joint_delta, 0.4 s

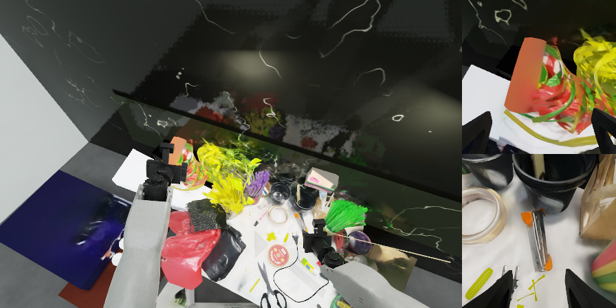R joints 2 -37 48 73 -50 4 -20, 435 -269 77, 73 6 -68, 8 -100 0, 47. L joints -5 9 0 -98 0 40 1, 601 285 344, 79 6 -61, -3 -99 -15, 89. Torso joints -380. Base. Camera 160 60 1056, 57 0 -82, 1 -100 0

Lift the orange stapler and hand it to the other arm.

R491496516483518506550501 B500500500
